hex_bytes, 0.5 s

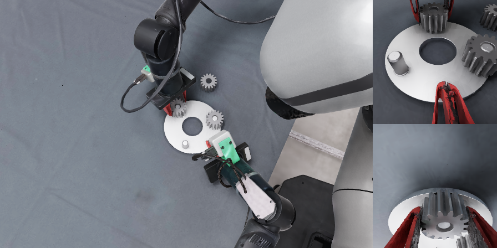R -20 780 341, 15 98 -16, 73 0 68, 42. L 58 797 251, -46 49 74, 85 0 53, 0. Camera 814, 0 93 36, 100 0 0

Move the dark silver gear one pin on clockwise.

71384768C7F77F88075EA800800800800800800FFF
